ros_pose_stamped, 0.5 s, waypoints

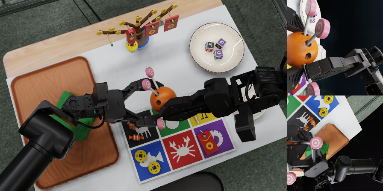R 298 -19 157, -15 85 -51, 50 51 71, 5. L 343 -22 119, 17 -96 -21, -99 -17 0, 76. Camera 150 39 877, 26 0 -96, -1 -100 0
right_pose: {position: {x: 0.2985, y: -0.0192, z: 0.1571}, orientation: {x: -0.190, y: -0.847, z: -0.459, w: 0.190}}
right_gripper: {position: 0.0051}
left_pose: {position: {x: 0.3429, y: -0.0217, z: 0.1187}, orientation: {x: 0.595, y: -0.502, z: 0.481, w: 0.403}}
left_gripper: {position: 0.0757}

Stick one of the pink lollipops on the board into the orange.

right_pose: {position: {x: 0.3054, y: -0.0206, z: 0.1531}, orientation: {x: -0.195, y: -0.847, z: -0.458, w: 0.189}}
right_gripper: {position: 0.0000}
left_pose: {position: {x: 0.3430, y: -0.0216, z: 0.1192}, orientation: {x: 0.595, y: -0.502, z: 0.481, w: 0.403}}
left_gripper: {position: 0.0345}
